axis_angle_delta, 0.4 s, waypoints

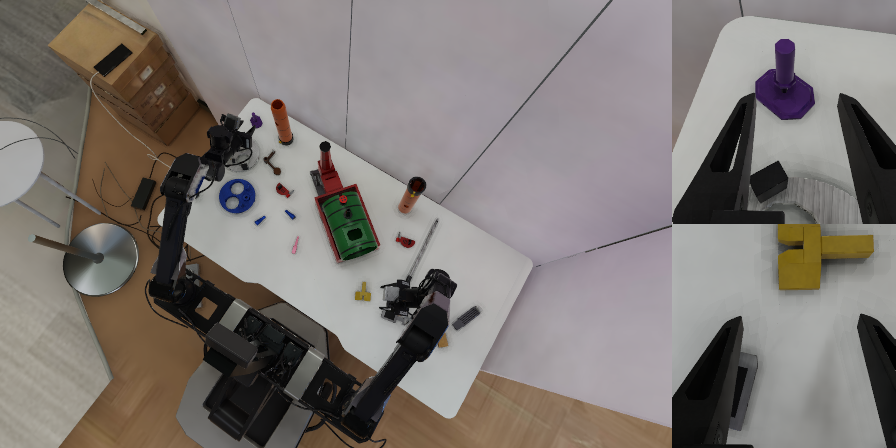R 330 -235 53, -31 63 -71, 90 43 -1, 61. L 590 481 71, 91 15 -39, 17 -99 0, 46. Camera 165 -159 1323, 22 14 -97, 53 -85 0

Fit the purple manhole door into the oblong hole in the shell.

right position: 0.0 0.0 0.0; rotation: -0.75 -0.28 -0.60 0.1; gripper: 6.2
left position: 0.1 0.2 0.1; rotation: 0.69 0.13 0.71 0.1; gripper: 4.7
